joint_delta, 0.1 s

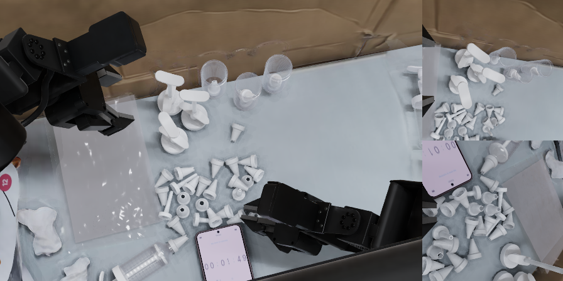R joints 9 -42 49 -120 -15 38 5, 231 -40 38, 32 58 -75, 87 -50 -1, 10. L joints -53 50 -70 -116 22 56 -46, 408 119 193, 4 -42 -91, -100 -9 0, 54. Camera 160 45 921, 22 -5 -97, -22 -98 0

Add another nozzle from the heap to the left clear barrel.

R491486475431473565498494 L500500500500500500500501
